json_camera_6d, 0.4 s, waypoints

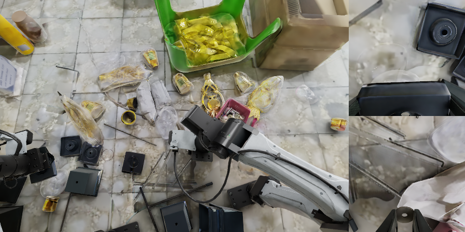R 57 106 632, -31 29 91, 5 -94 32, 17. L -448 154 626, -9 17 98, 94 -32 14, 74. Camera 765, 0 -29 -96
{"right": {"position": [0.057, 0.106, 0.632], "rotation": [-0.950, -0.149, -0.275, 0.054, -0.945, 0.324], "gripper": 0.017}, "left": {"position": [-0.448, 0.154, 0.626], "rotation": [-0.334, -0.933, 0.135, 0.938, -0.315, 0.141], "gripper": 0.074}}

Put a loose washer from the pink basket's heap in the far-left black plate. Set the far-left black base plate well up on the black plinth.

{"right": {"position": [-0.009, 0.123, 0.602], "rotation": [-0.855, -0.205, -0.476, 0.063, -0.953, 0.297], "gripper": 0.000}, "left": {"position": [-0.401, 0.161, 0.607], "rotation": [-0.128, -0.978, 0.166, 0.991, -0.121, 0.052], "gripper": 0.032}}
